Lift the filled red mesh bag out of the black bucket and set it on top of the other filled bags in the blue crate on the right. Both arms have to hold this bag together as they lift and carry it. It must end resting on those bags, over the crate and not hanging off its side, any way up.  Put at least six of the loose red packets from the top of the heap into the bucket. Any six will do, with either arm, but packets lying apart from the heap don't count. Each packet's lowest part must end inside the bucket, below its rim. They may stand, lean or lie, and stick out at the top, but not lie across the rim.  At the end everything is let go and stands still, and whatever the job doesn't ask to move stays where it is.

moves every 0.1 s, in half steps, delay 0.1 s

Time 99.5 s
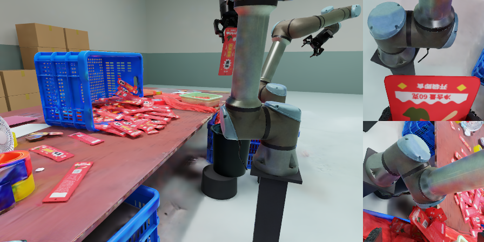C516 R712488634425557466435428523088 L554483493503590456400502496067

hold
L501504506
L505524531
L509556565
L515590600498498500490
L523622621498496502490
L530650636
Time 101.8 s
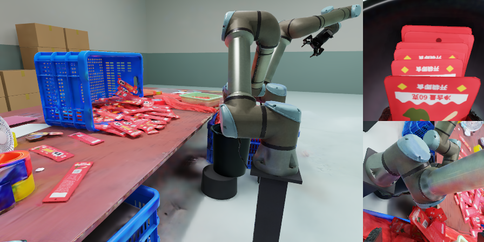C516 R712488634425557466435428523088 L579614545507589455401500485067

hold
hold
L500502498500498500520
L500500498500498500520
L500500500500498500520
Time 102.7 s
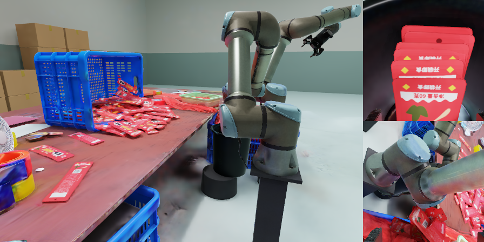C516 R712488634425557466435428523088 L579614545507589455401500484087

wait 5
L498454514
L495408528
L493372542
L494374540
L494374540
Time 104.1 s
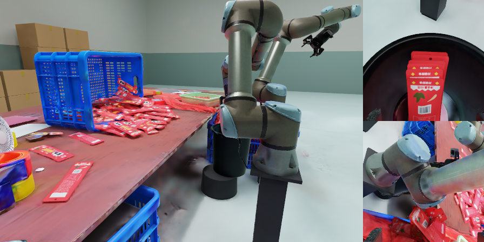C516 R712488634425557466435428523088 L577576557507589455401500485087

L497464510
hold
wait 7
R487500513500494500500
R455500543498480500500
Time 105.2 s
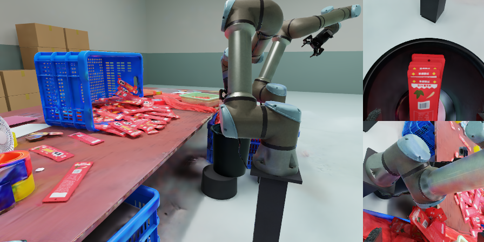C516 R712488634425557466435428523088 L577569559507589455401500484087

R409502581498464498500
R372502601500452498500
R356502599500450498500
R367500578500454498500
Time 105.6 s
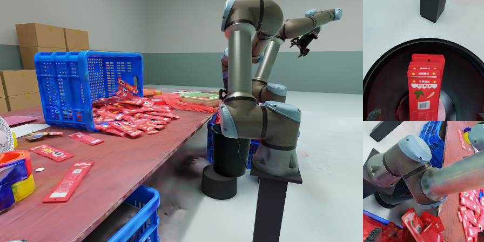C516 R695488648435557450430429508088 L577569559507589455401500484087

R406500550500470498500
R455500521500486500500
R487498505
hold
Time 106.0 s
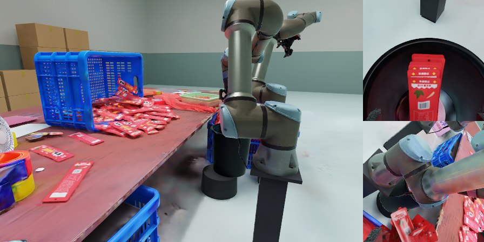C516 R680488656445558439430429496088 L577569559507589455401500484087

hold
hold
hold
hold
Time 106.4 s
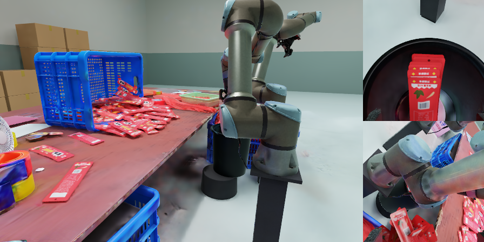C516 R680488657445558439430429496088 L577569559507589455401500484087

hold
hold
hold
hold
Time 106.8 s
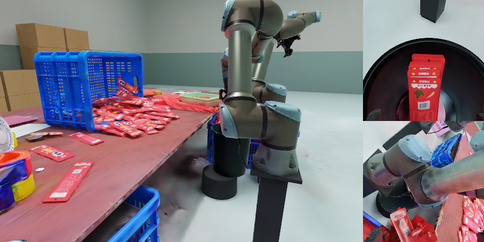C516 R680488657445558439430429496088 L577569559507589455401500484087

hold
hold
hold
hold
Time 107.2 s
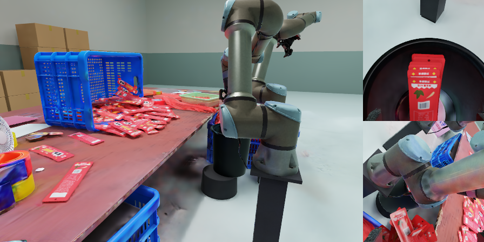C516 R680488657445558439430429496088 L577569559507589455401500485087

done
